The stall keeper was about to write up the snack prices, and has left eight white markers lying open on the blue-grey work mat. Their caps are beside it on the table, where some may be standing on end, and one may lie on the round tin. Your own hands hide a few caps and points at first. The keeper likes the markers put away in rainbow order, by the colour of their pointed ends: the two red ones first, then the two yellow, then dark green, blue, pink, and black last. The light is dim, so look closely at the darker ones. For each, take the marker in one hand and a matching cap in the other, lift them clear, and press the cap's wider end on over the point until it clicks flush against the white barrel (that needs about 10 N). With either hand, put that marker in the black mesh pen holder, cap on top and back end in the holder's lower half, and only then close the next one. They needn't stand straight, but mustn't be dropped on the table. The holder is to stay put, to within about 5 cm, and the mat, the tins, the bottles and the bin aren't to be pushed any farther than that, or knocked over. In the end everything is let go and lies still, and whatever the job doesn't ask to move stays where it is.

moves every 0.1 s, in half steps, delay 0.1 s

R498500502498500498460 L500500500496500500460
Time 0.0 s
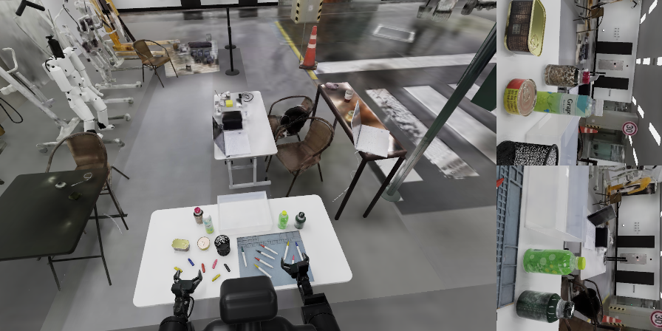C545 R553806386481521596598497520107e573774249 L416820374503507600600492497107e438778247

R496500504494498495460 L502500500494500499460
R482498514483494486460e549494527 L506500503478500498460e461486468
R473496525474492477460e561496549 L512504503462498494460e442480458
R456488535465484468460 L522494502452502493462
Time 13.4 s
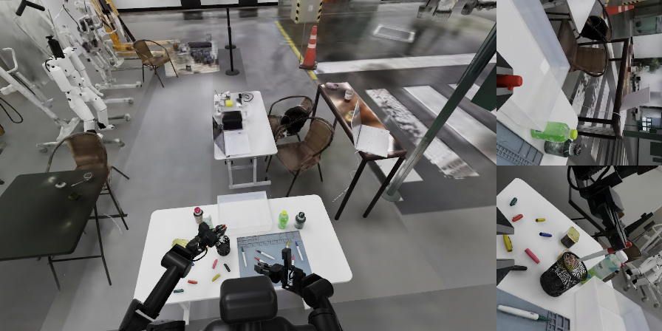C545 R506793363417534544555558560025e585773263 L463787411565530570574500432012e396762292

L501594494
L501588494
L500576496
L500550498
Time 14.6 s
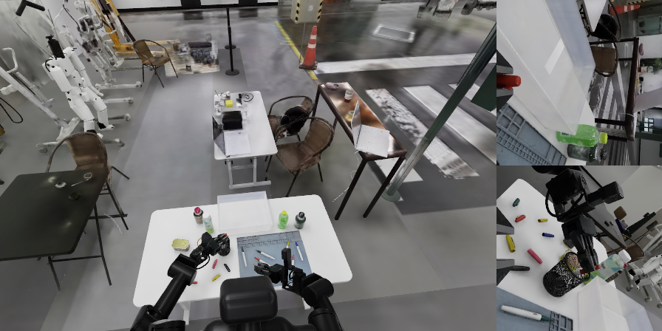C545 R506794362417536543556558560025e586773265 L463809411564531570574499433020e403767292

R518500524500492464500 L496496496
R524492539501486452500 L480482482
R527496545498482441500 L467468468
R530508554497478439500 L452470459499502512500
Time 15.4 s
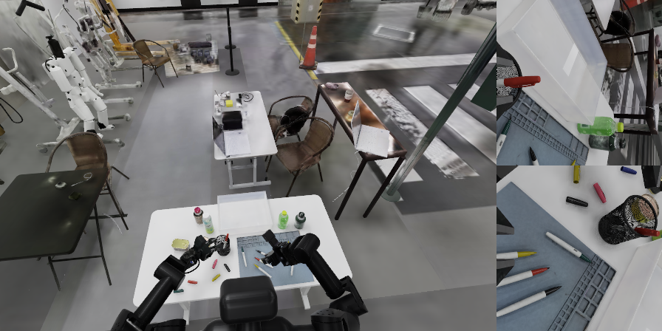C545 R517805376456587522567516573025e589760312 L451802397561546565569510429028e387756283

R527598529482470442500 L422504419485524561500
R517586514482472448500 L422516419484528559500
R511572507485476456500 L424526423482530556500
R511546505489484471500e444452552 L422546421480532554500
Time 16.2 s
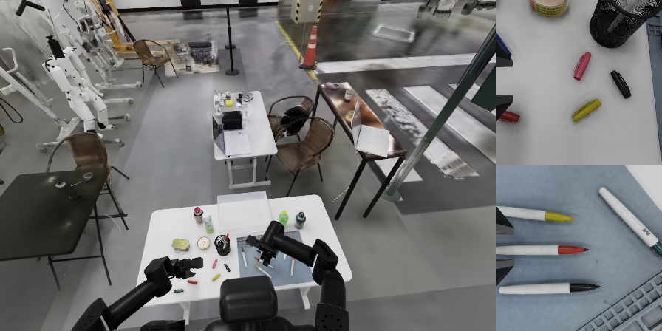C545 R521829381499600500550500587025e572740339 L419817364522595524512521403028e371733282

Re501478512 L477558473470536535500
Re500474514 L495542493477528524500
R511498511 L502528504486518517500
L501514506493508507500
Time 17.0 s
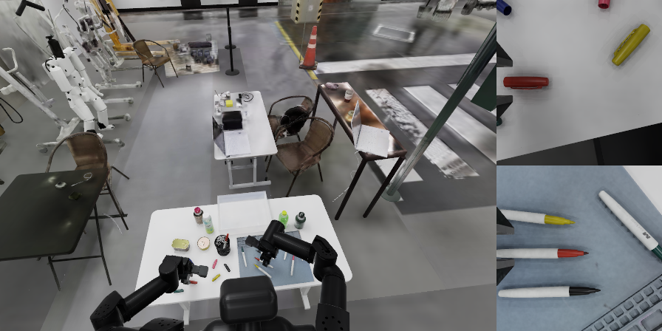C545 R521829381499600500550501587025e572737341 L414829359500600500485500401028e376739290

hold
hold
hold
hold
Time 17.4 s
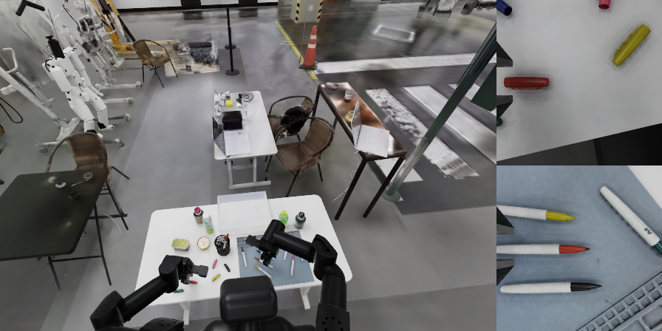C545 R522829381500600500550500587025e572736341 L414829359500600500485500401029e376739290

hold
hold
hold
R500504500 L502502500
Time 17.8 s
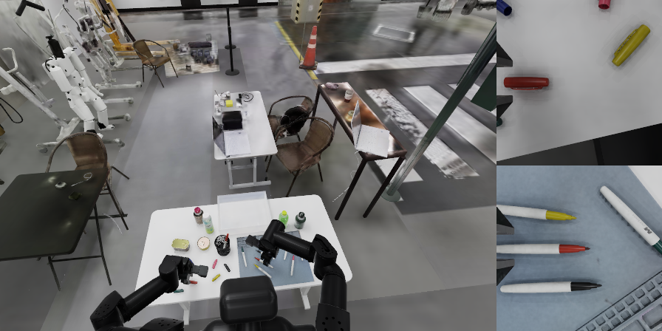C545 R522829381500600500550500587025e572735341 L414829359500600500485500401029e376740291

R498506500 L502506500
R494520503 L506520497500498502500
R487534505e477496508 L511532495
R488544501e471500507 L515542492
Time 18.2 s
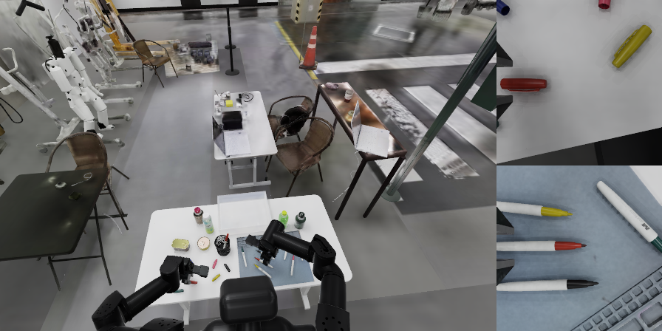C545 R520832382499600500550501587025e570736341 L416832359500600500486500401029e378742291

R493542507 L513546493
R493530505 L511534495
R494522497 L509522495
R498512498 L502510496
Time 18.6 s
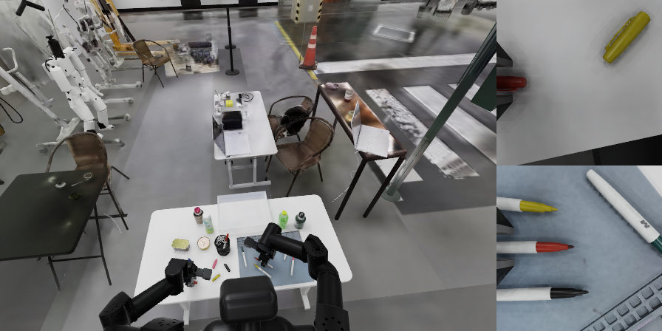C545 R519838383500600500550500587025e566737342 L418838359500600500486500401029e380745292

R498506496 L500506496
R498502498498500500475 L500504498500500500472
R498502498498498502475 L500502498500500500472
R498502498500498500486 L500502498500500500484
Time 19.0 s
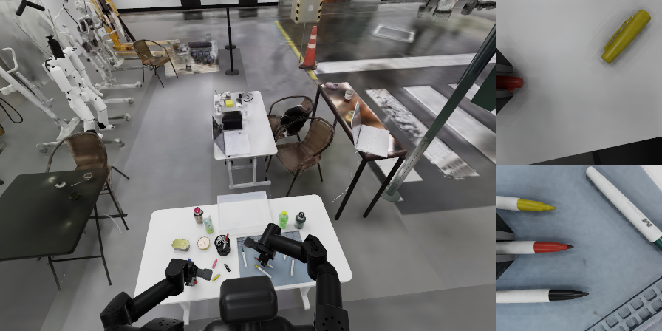C545 R519839383499600499550501587011e565737342 L418839359500600500486500401012e380745292

R500500498500500500490 L500502498500500502489
R498500496498500500490 L500502498500500502489
R496500498498500500490 L500502496498500500489
hold
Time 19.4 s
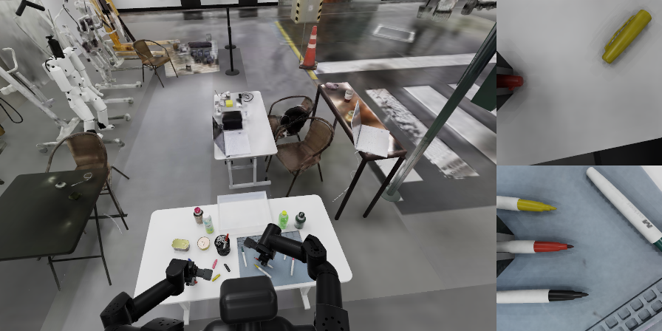C545 R518839383500600499550501587011e565737342 L418839359499600500486500401012e381745292

hold
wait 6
R502490500 L498492498
R502480500 L498482498
R496454502502500504490 L498454502502498500490
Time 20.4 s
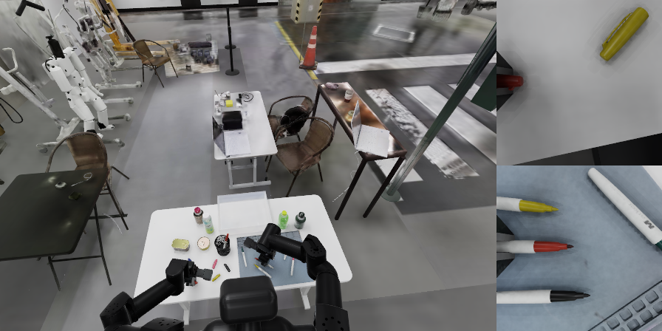C545 R520838383501600499550501587011e566736342 L418838358500600499485499401012e380744292

R494434503 L497430506
R493434505505506513490 L497424512507488493490
R489444505508510519490 L499428512512478485490
R490444497511516529490e585488475 L513414513513468475490
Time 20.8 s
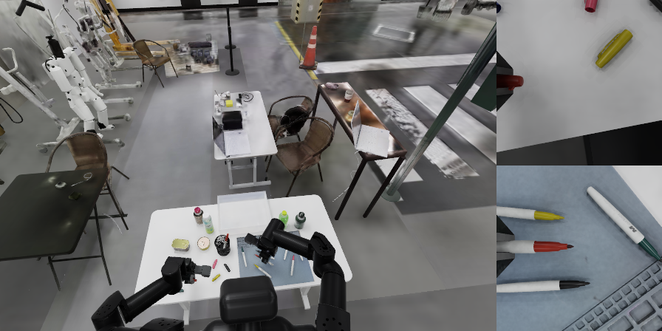C545 R519827383496600502552501585011e573733342 L419827358504600501492502400012e376740290

R481436490512518540490e601492461 L531402515514460467490
R481428488514520542490 L561392533514456463490
R468426476513520544490 L586390538510456461490
R463428470511520545490 L610386544509458457490
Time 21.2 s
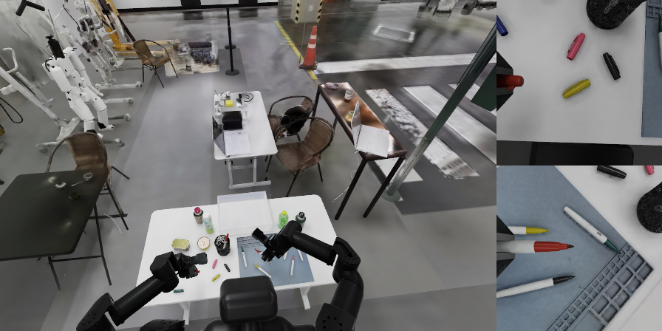C545 R516814381470595513562509578011e592732334 L429807362527595513524507403012e374737286

R463430468507520545490 L618386547505458454490e561590531
R465440468505518545490 L621392549503460452490e588610544
R465450468507516545490 L628400546499462450490
R465470466505516547490 L624426548498464447490
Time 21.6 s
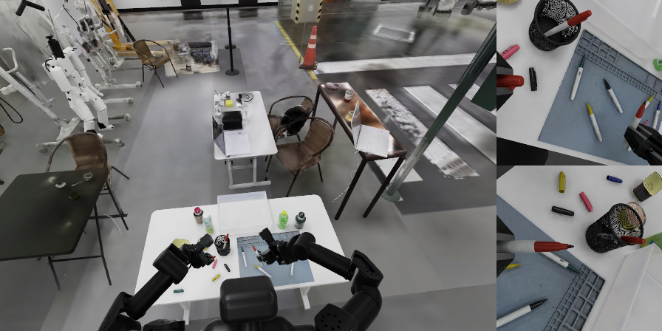C545 R508800376444579525567526569011e606734320 L452787370549583526553495415012e386752292

R466484464501514546490 L627446550498466445490
R468498462499514546490 L613472550490464447490e607564516
R467500466499512546490e512540441 L617484551486464442490e635572499
R475504467498508538490 L614492541484474444490
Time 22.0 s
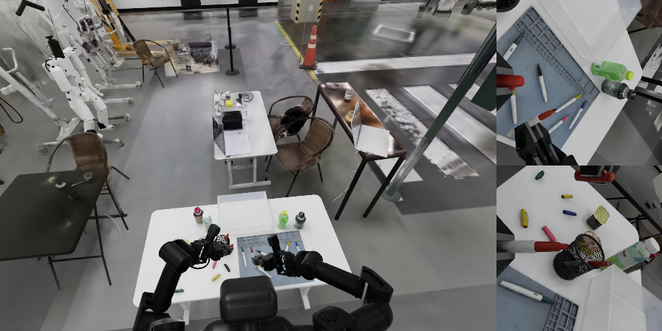C545 R501796371424555534562547564011e612739309 L477778379568562538566470431012e408767298

R480502476499508530490 L603498531483480450490
R489500489498506516490 L572498524490486465490
R495502493497502508490 L545502513492492477490e517508490
L517502508495496489490e482498498
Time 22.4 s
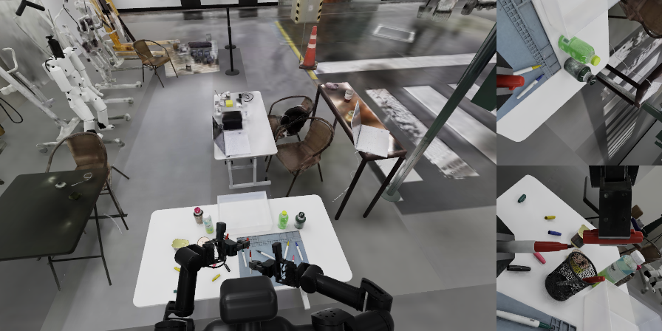C545 R498797367417542536555557561011e612744302 L496777385580542543560444443012e428776295

L500510502
L496502502
hold
hold
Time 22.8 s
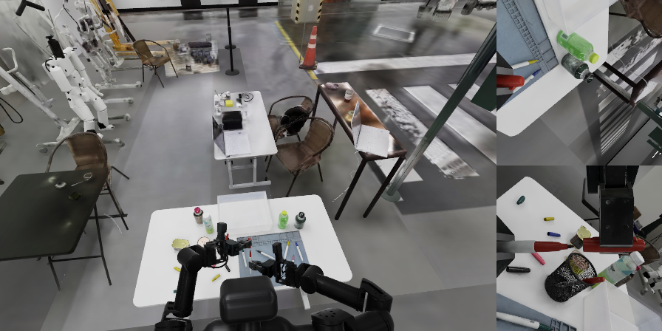C545 R498797367416541536555558560011e612744302 L497778386580541543559441445012e426776294

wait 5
L500500502
L502502500
L503508494
L505516487e461496488
L505526476e450496477
L497540470
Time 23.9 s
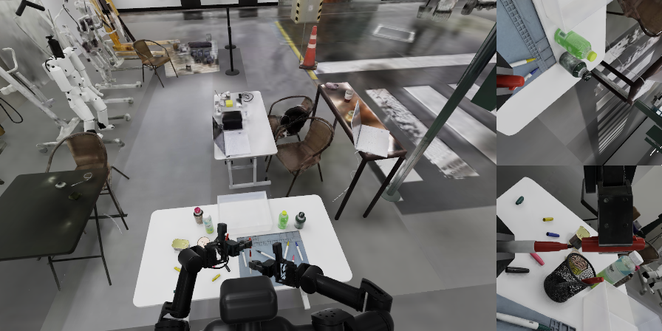C545 R498797367416540537554558560011e612744302 L498778385581540544559442444012e423775293

L502538464
L504536466
L502544460496502504490e473500467
L502542462496502504490e473498471
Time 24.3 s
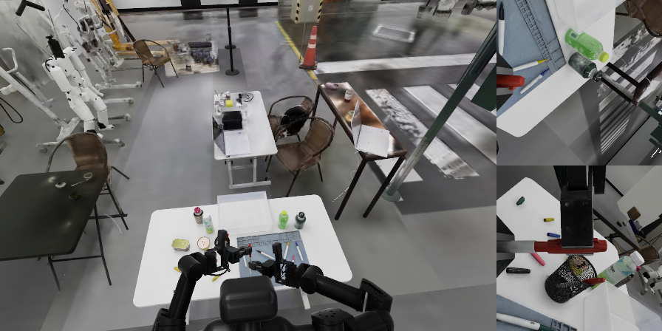C545 R497797366416541536554558560011e612744302 L498784379581540544559442444012e418776287

L502544462495504506490
R501494506 L503548456493504505490
R501492510 L504542462491504505490
R502488516 L504542464491506505490
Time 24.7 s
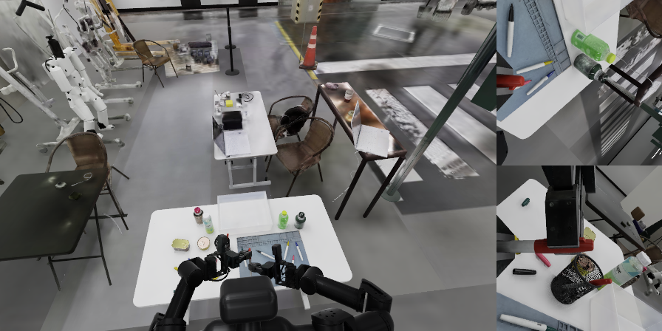C545 R497799364416542534554559560011e612745302 L498788376580540545560443444012e415775282

R502482520506504503490 L505536468491506505490
R504482523506504503490 L505534472491504505490
R503480525506504503490 L505534474491504505490
R503480525506504503490 L505532474492506503490
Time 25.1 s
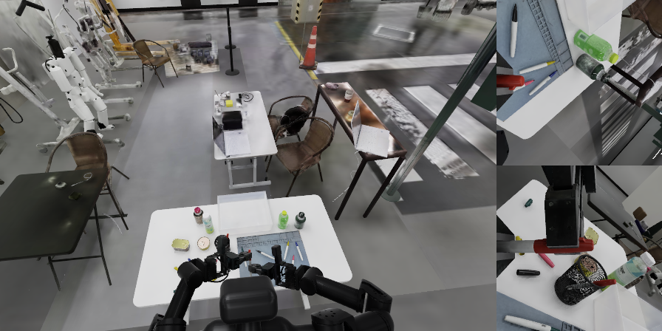C545 R497799363416542534554559560011e612745301 L498788375580541544560443444012e414775281

R503480525508504503490 L505532474492506503490
R503480525508504503490 L505532474491504505490
R503478525506506503490 L505532474491504505490
R503480525506506503490 L507532475491504505490
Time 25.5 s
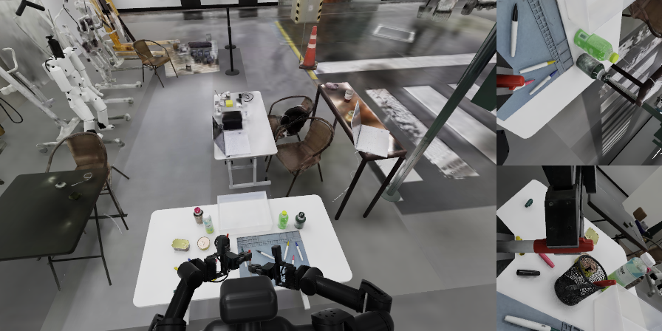C545 R497799363416542534554559560011e612745301 L498788375580541544560443444012e414775281

R503480526506504503490 L507532475492504503490
R503478526506504503490 L505532476492506503490
R503478526508504503490 L505532476492506503490
R503478526508504503490 L505530476493504505490
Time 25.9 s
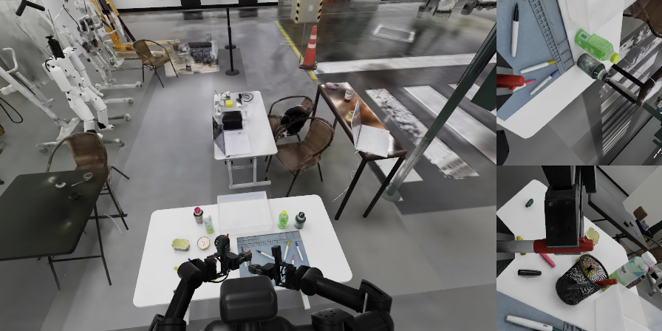C545 R497800363416543533554559560011e612745301 L498789374580541544560443444012e414775281

R503476526508504503490 L505530476493504505490
R503476526508504503490 L505530476491504505490
R503478526506504503490 L505530476492504503490
R503478526506504503490 L505530476492504503490
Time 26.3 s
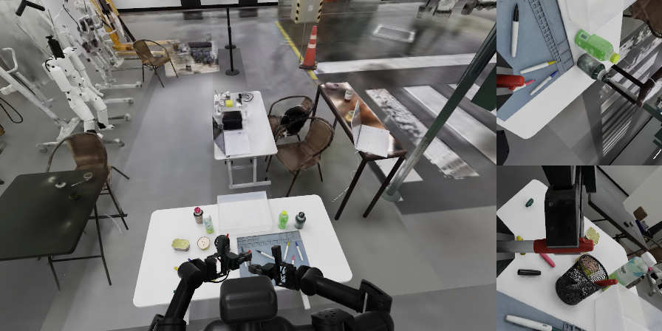C545 R497800363416543533554559560011e612745301 L498789374580541544560443444012e414775281

R503478526508504503490 L503522486494504503490
R503478526508504503490 L505512494494502501490
R503478526508504503516 L503494512496502502490
R501480524506504503516 L501480526498500500490
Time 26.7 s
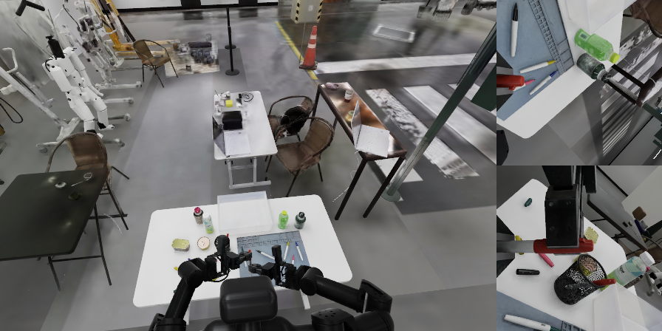C545 R497799364416542534554559560012e613744301 L498788375580541543560442444012e415775282

R508482515504502500512 L497480526502498498490
R513502487 L494482521506498499490
R530492479 L470488531515498506490
R543484474 L451484547527496511490
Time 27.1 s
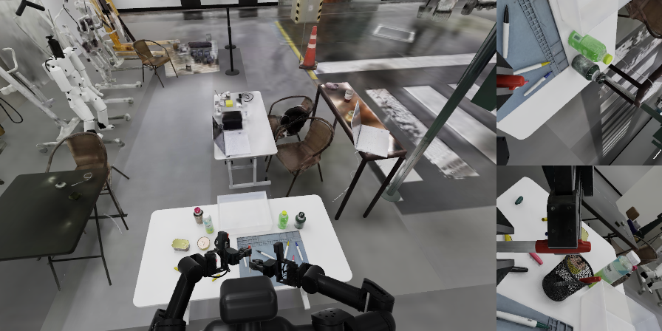C545 R500795367416540537554558561025e614742301 L496785380580541545561444443012e414774286

R537490478 L427482564538496518490
R522496484 L416482573544496523490
R507502489 L405490580543494527490
R503504492 L409496579541494527490
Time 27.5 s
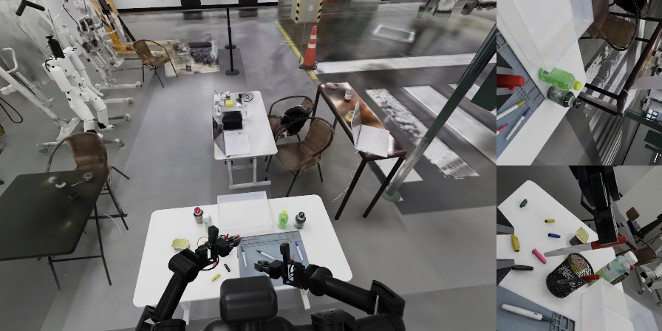C545 R506792364416540537555557561025e618737298 L478781397571535561570476433012e404769288

R499506492 L425502564534496524490
R499506492 L442506550526496519490
R501506494 L467522529513498511490
R501506494 L487538511504500504490
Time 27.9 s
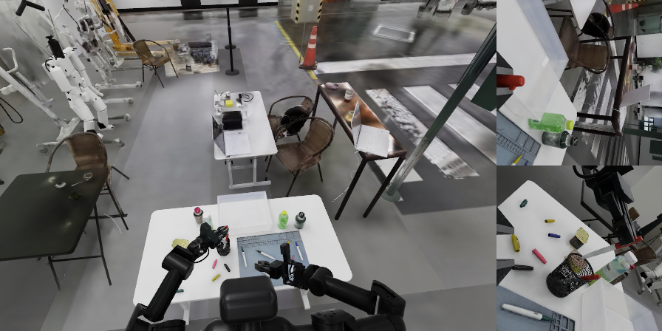C545 R506792364416540537554558561025e619737297 L466781407564531570574499432012e399766289

R501504494 L498562502
R500504496 L502582498
R500504496 L505596492
L505594494
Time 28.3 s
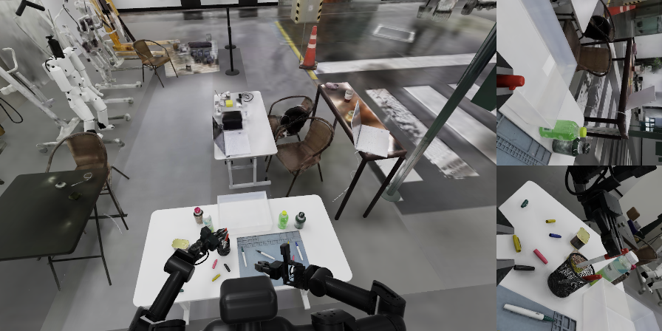C545 R506792363416540537554558561025e619737297 L464793409564531570574502432012e401767288

L503580494
L505564494
L504538496
L504520496
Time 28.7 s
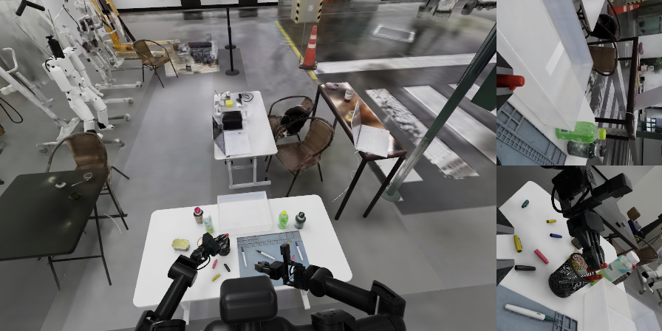C545 R506792363416541536554558561025e619737297 L464807408564532570574501432012e405770288

L504506498
L504502498
L506500497
L504500498
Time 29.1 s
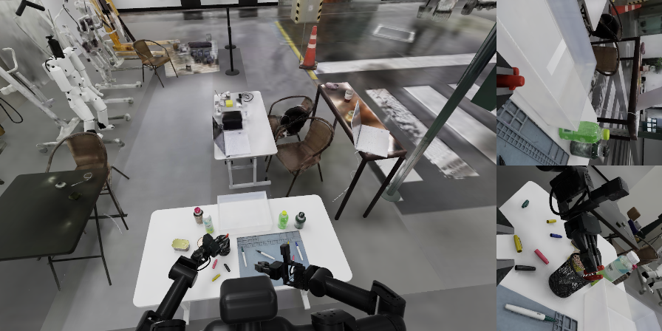C545 R506792363416541536554558561025e619737297 L464808408564532570574501432012e406770288

L504500498
hold
hold
hold
R500500502500500498500 L500500500500500500518
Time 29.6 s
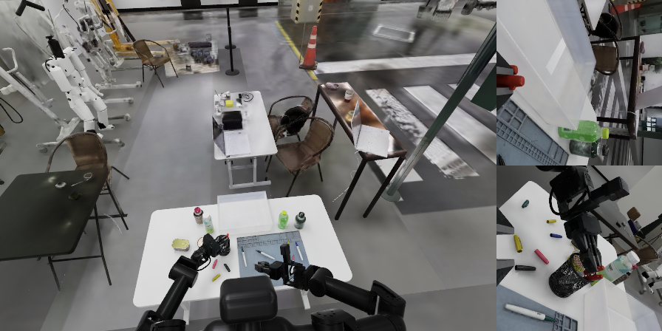C545 R506792363416541536554558561025e619737297 L465808408564532570574500432012e406770288

R502500502501500494500 L500500500500500500518
R509498509498498478500 L498498498500500500514
R517498512496494463500 L496496496
R524490523499488452500 L480482482
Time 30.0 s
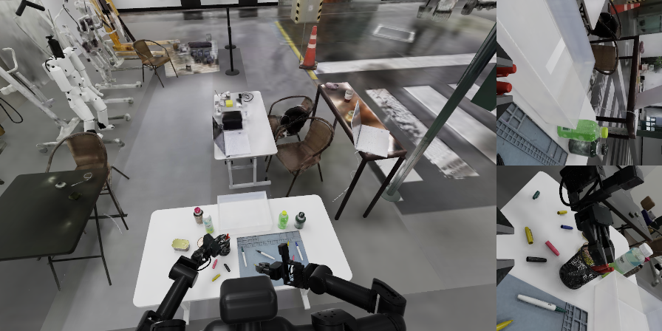C545 R508795363422552534561553560025e618735300 L465808408565531570573500432028e405770287

R525492527496484443500 L465468470
R525510533496482441500 L451468467490494499500
R526532535496482441500 L449476466480492498500
R525570527488480440500 L439486469466488496500
